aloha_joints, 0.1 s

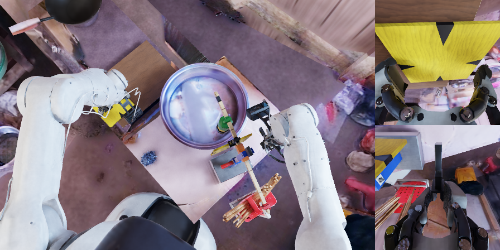R joints 18 -76 -36 -56 20 -19 73, 520 -155 179, -5 -4 -100, 83 -56 -2, 21. L joints -18 -64 84 -75 43 -28 -1, 391 441 14, -5 19 -98, -97 23 9, 116. Camera 236 -1 1176, 19 12 -97, 51 -86 0
[-0.311, -1.119, 1.473, -1.315, 0.754, -0.492, -0.011, 0.97, 0.322, -1.333, -0.621, -0.977, 0.354, -0.335, 1.280, 0.17]

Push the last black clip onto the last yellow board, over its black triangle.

[-0.317, -1.108, 1.484, -1.337, 0.758, -0.484, -0.019, 0.96, 0.322, -1.333, -0.621, -0.977, 0.354, -0.335, 1.280, 0.00]
